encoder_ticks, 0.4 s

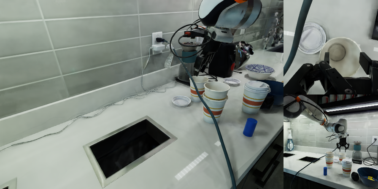R joints 12 41 -2 -70 12 124 139, 782 175 148, 18 19 -97, 72 -69 0, 53. Camera 97 429 397, 89 4 -46, 1 -100 -6
2179,2514,2028,1246,2182,3456,3633,53

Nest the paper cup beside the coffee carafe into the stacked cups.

2183,2519,2027,1218,2185,3488,3631,52
